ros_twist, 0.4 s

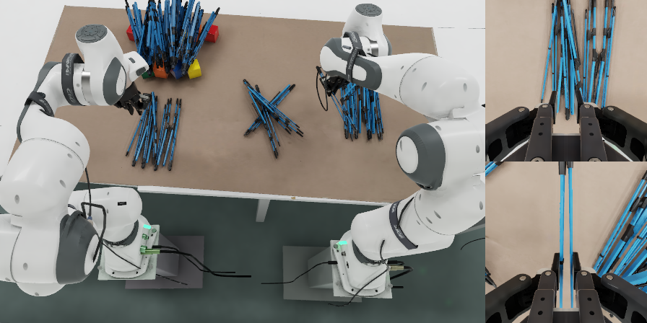R 507 -276 98, -6 5 -100, 38 -92 -7, 16. L 339 372 172, 0 1 -100, -1 -100 -1, 24. Camera -188 -4 1097, 38 2 -93, 7 -100 0

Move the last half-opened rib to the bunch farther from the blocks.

right_twist: {linear: {x: 0.066, y: -0.223, z: -0.019}, angular: {x: 0.10, y: -0.01, z: -0.66}}
right_gripper: {position: 0.000}
left_twist: {linear: {x: 0.000, y: 0.000, z: 0.000}, angular: {x: 0.00, y: 0.00, z: 0.00}}
left_gripper: {position: 0.023}
